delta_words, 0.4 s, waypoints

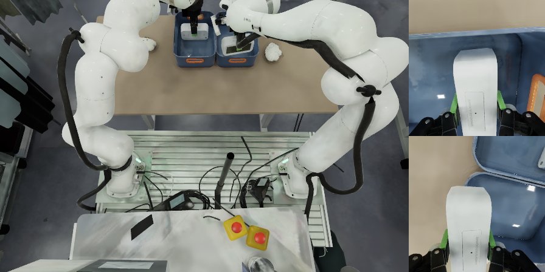R 138 892 768, 0 100 0, -21 0 98, 47. L -57 994 938, 0 100 0, -2 0 100, 47. Camera 1052, -1 94 35, 100 1 0

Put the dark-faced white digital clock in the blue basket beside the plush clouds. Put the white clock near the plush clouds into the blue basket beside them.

R right 0 tipaway 0 close 40 L left 2 up 19 tipaway 0 open 22
